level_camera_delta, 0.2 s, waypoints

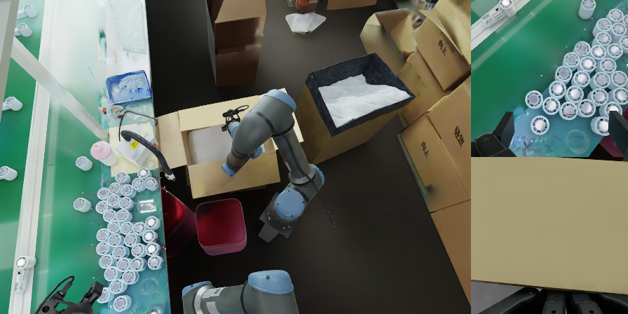R -24 1400 781, -13 80 58, 96 -5 28, 0. L -463 949 -75, -39 87 29, 59 -1 81, 87. Camera 1359, 0 92 38, 100 0 0

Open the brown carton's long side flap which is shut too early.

R492458527500500500501
